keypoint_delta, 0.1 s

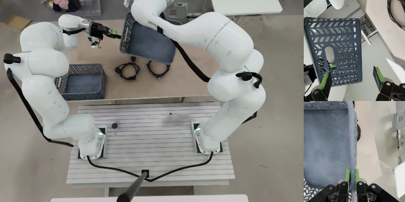R -5 601 715, 11 93 34, 27 -36 89, 7. L -214 715 718, 95 5 -30, 10 88 47, 82. Camera 988, -2 93 37, 100 2 0

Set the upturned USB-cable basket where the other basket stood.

R500500500502498506498502494 L506498495502490499500497506
